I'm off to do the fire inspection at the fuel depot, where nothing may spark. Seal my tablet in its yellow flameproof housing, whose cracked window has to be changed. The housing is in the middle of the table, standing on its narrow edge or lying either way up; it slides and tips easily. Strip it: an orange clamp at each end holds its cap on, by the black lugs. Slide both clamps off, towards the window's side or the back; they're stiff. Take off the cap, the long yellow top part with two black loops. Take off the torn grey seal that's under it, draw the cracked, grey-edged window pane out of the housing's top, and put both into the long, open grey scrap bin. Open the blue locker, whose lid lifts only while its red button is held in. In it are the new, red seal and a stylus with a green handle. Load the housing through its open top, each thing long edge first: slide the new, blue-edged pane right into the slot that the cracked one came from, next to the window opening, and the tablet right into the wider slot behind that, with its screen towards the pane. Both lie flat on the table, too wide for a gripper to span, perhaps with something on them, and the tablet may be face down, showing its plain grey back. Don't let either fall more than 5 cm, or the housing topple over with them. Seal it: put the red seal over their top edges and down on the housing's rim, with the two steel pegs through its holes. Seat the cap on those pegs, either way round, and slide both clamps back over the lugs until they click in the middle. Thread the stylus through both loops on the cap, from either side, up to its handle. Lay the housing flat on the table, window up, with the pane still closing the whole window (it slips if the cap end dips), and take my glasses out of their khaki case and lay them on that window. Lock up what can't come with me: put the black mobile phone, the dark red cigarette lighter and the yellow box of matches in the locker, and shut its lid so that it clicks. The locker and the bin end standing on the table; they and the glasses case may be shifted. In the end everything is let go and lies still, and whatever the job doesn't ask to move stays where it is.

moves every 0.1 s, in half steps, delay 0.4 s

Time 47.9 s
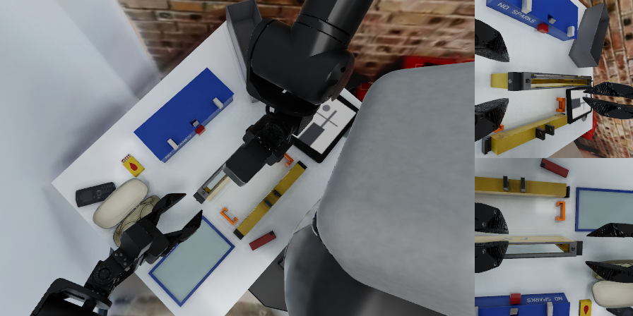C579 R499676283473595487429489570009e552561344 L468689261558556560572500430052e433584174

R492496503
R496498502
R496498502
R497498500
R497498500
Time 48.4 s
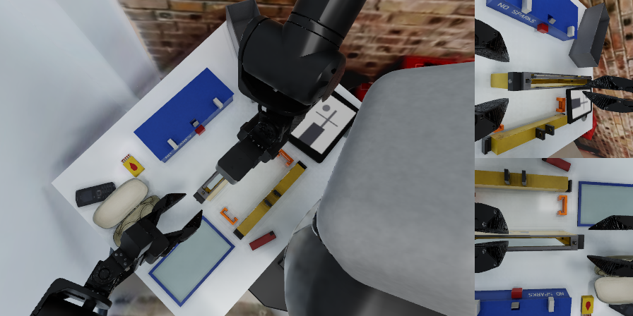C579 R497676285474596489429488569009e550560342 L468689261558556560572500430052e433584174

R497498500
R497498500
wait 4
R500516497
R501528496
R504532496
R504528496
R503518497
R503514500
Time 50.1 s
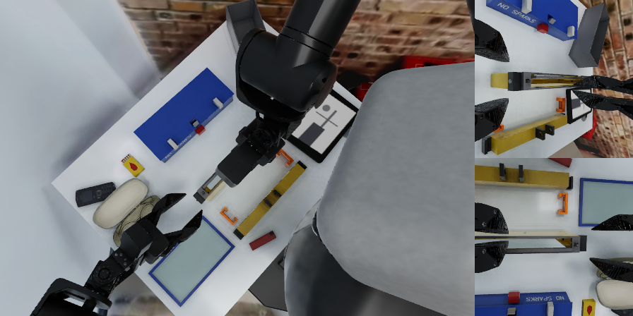C579 R496682285473596489429488569009e547564342 L468689261558556560572500430052e433584174

R503512500e500520506
R500506497500500500491
R499502499500500500491
hold
hold
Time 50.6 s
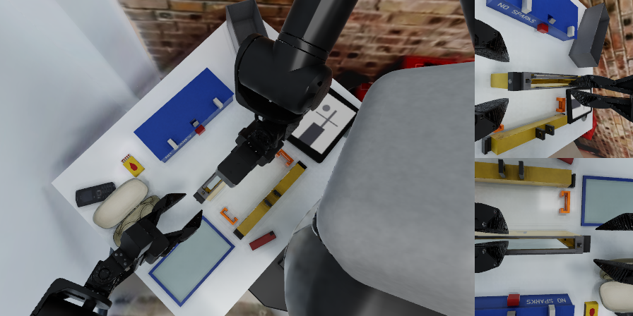C579 R496686285474596489429488569009e547567343 L468689261558556560572500430052e433584174

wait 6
R501492499
R501484499
R500478500
R500478500
R500472500
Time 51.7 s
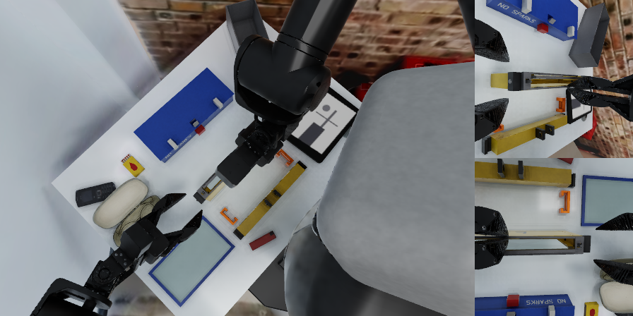C579 R496686285474596489429488569003e547568343 L468689261558556560572500430052e433584174

R500468500
R499480501
R499492501
hold
hold
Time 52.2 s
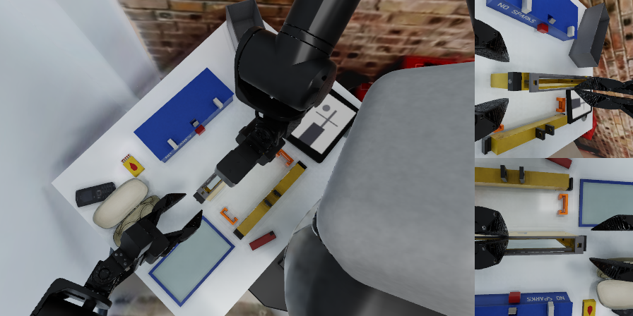C579 R496680285474596489429489569003e548564343 L468689261558556560572500430052e433584174

R503480530500510500498
R504460558499520501498
R499474572499524501498
R503500573500524500498
R506514576499526499498
R504510552500516500498
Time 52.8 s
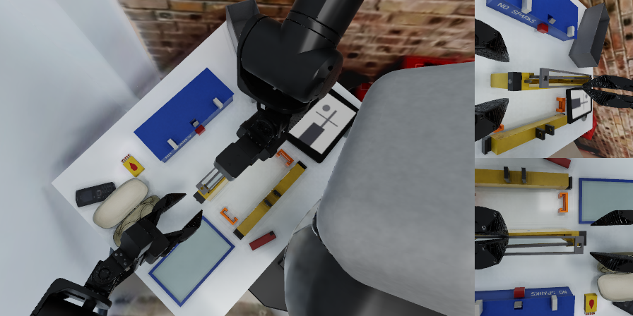C579 R496676288473596490432489573003e552562344 L468689261558556560572500430052e433584174

R504510549500516500498
R506512562499522499498
R505514575499526499498
R505512548499518499498
R505512548499518499498
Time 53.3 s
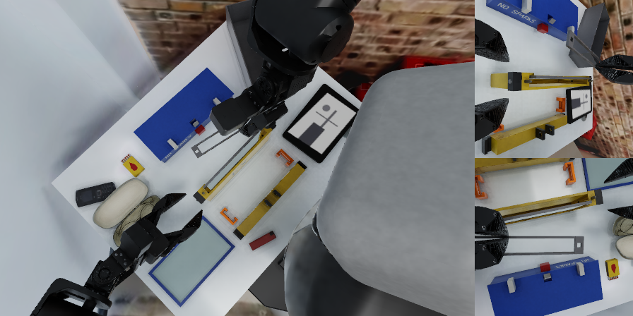C579 R497675305471596494447489584003e565562349 L468689261558556560572500430052e433584174

R506514562497522500498
R505514575497526500498
R505510548499516499498
R504510547500516500498
R507514561499522499498
